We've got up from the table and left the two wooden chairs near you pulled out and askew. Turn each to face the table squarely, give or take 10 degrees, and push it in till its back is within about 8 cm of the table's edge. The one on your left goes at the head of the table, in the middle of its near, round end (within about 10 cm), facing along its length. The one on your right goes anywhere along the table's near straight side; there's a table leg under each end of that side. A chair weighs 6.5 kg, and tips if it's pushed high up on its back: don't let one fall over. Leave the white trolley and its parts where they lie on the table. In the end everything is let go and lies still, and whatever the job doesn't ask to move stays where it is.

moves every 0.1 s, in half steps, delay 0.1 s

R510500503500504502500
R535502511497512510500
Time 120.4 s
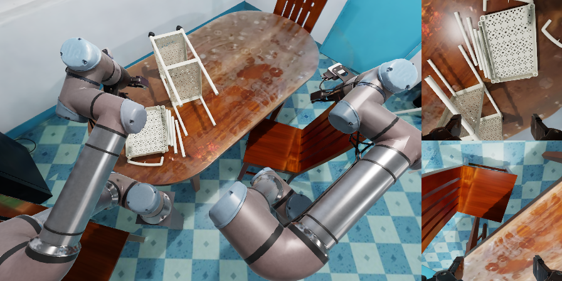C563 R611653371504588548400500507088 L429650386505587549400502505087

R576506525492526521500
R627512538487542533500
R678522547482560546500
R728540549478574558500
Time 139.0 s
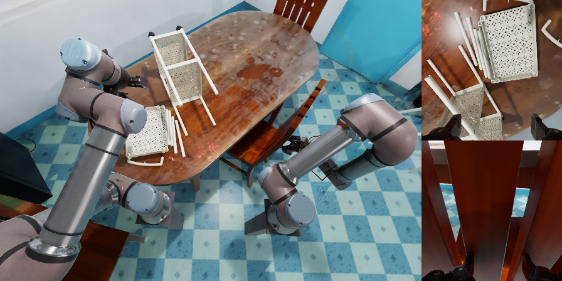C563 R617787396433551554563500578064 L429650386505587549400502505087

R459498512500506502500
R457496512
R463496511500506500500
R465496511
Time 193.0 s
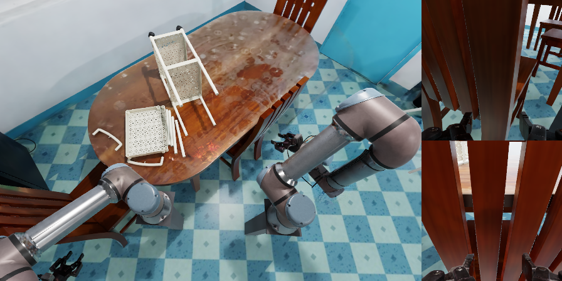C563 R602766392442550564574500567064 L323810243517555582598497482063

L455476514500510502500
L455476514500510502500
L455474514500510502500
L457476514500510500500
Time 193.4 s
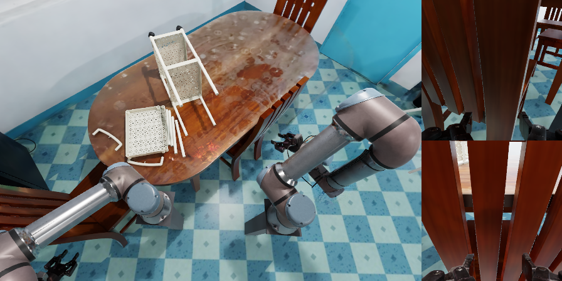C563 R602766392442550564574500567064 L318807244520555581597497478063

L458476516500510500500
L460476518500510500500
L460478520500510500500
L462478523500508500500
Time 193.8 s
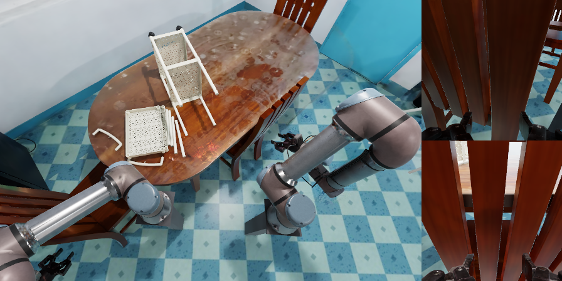C563 R602766392442550564574500567064 L314804246523555580597497474063

L462478523500508500500
L460476522500508502500
L460476522500510502500
L462476523500510502500
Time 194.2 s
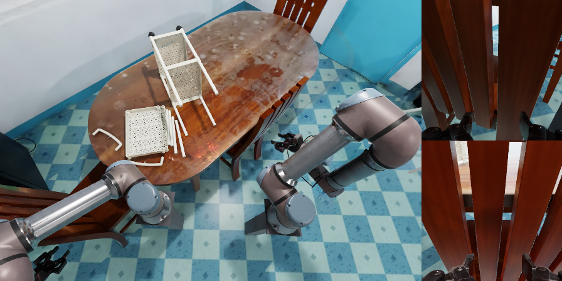C563 R602766392442550564574500567064 L309802249526555580596498470063

L462476523500510500500
L464476525500508500500
L464476525500508500500
L463478527500508500500
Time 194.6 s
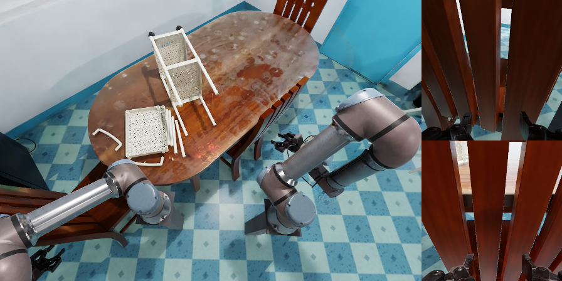C563 R602766392442550564574500567064 L305799251529555578594498467063

L463476527500508500500
L463476527500508502500
L463476529500510502500
L465478527500508502500
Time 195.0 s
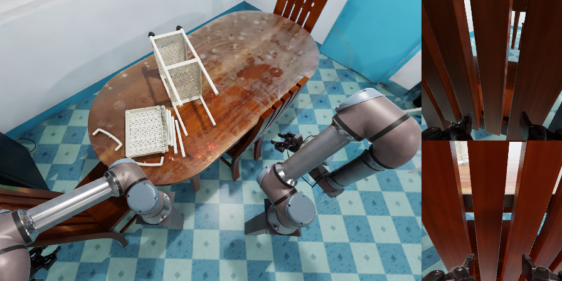C563 R602766392442550564574500567064 L300796254531555577593498464063

L445458549500514502500
L423442569500520502500
L407422592500526502500
L397410609500530504500
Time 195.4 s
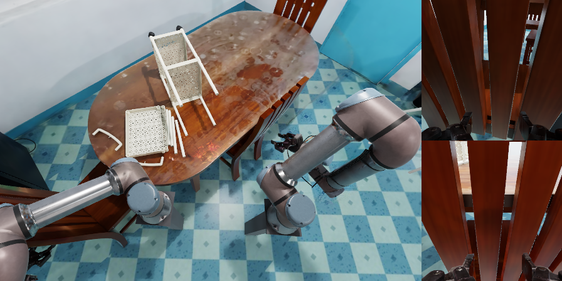C563 R602766392442550564574500567064 L295792258535555576591499459063

L419428589500524504500
L423424595500524504500
L426418602498524504500
L442436583498518504500
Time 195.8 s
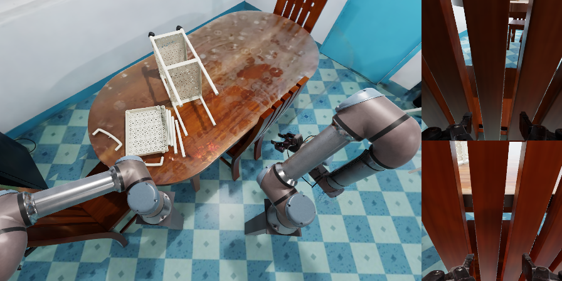C563 R602766392442550564574500567064 L283781271543556571585500448063

L460454561500512502500
L476472538500508502500
L486484521
L493492511
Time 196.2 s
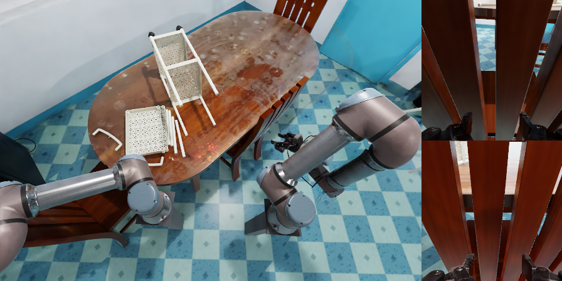C563 R602766392442550564574500567064 L278776278546557568583501444063

L495496506
L498498504
hold
hold
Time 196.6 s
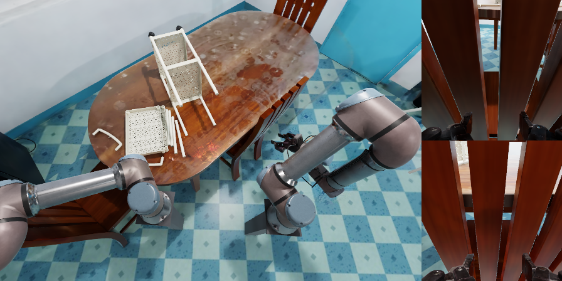C563 R602766392442550564574500567064 L278775279546557568582501443063

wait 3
L505502507
L509504515498504498500
L512504521
L512502525498508498500
L514500527498508500500
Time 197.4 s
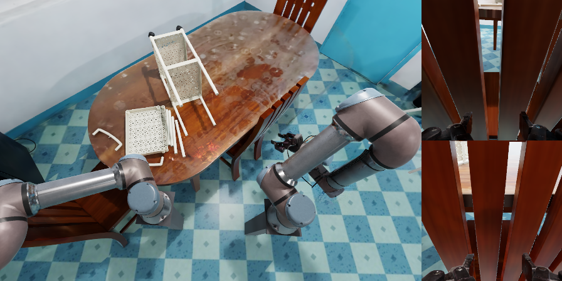C563 R602766392442550564574500567064 L279776281548557567581500442063

L514500527498508500500
L513500529498508500500
L513500529498508500500
L516500528
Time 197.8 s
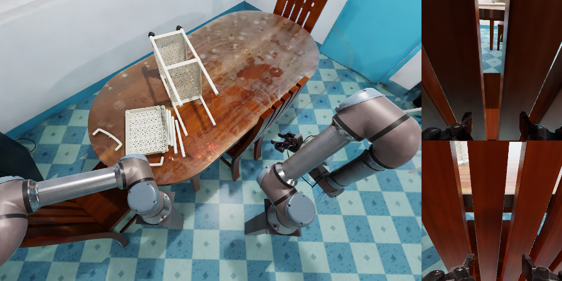C563 R602766392442550564574500567064 L281776284550557565580499439063

L516500528
L518500526
L518498526
L516498528
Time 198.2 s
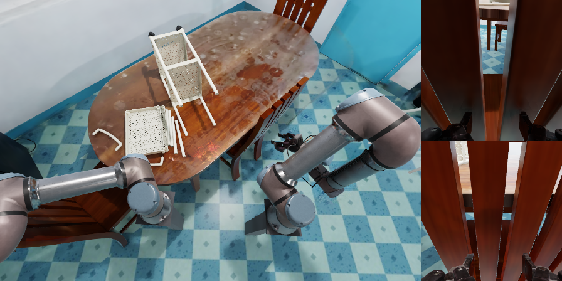C563 R602766392442550564574500567064 L282777287551557564579499438063

L516498528
L517498532
L517498534
L515498532
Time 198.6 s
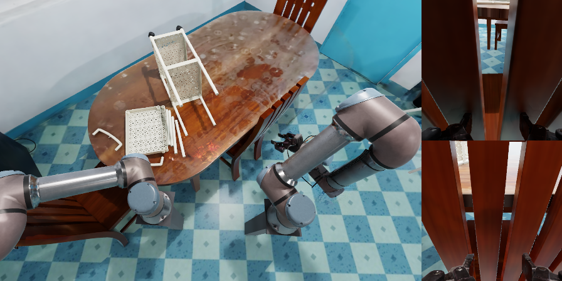C563 R602766392442550564574500567064 L284777289551557564578499438063

L517498534500502500500
L520498540
L522496544
L519496538
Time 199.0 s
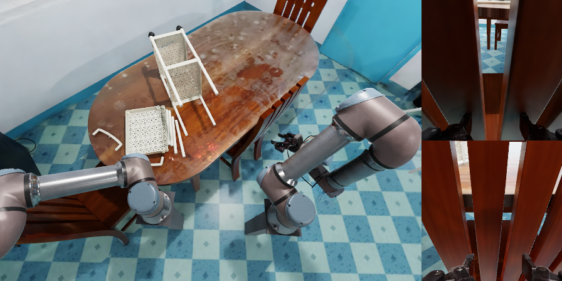C563 R602766392442550564574500567064 L286778293551558564578499438063

L515496534500502500500
L517494534
L520494540
L520494542500504498500
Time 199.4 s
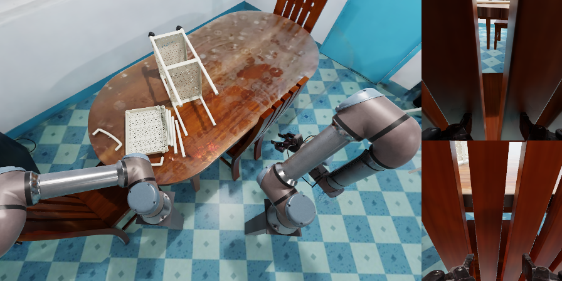C563 R602766392442550564574500567064 L287778295551558563578500437063

L519494538
L522494544
L524494546
L526494549
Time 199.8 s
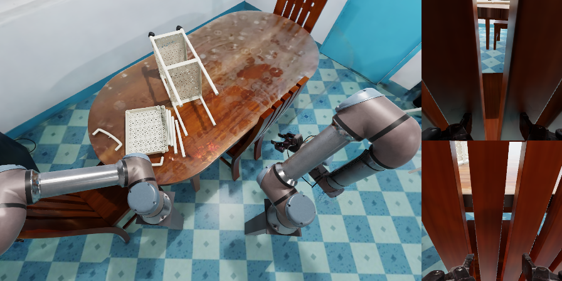C563 R602766392442550564574500567064 L287778296552558563578500437063

L529494555
L531492559502504498500
L534492565
L532492561
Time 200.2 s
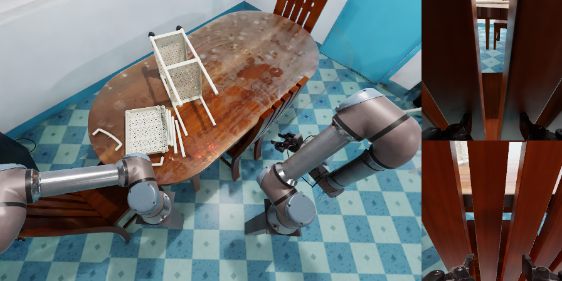C563 R602766392442550564574500567064 L288778298552558563577500437063

L534492565502506498500
L533492559
L524492544
L526494545
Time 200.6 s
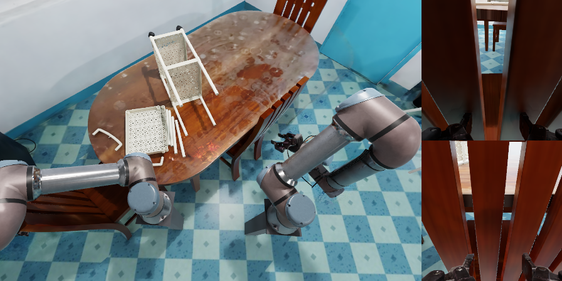C563 R602766392442550564574500567064 L291778303553557563577500436063

L526494547
L521494538
L524494542
L526494545500504498500
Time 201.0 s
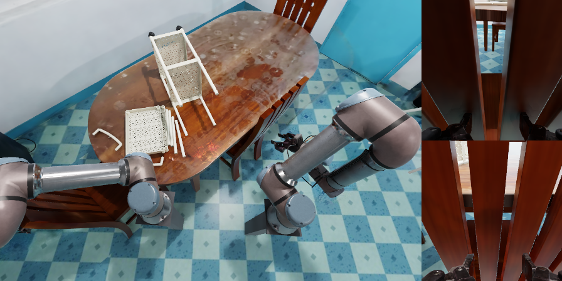C563 R602766392442550564574500567064 L293778306553557562576500435063

L526494547
L526494545
L521496538
L522496540
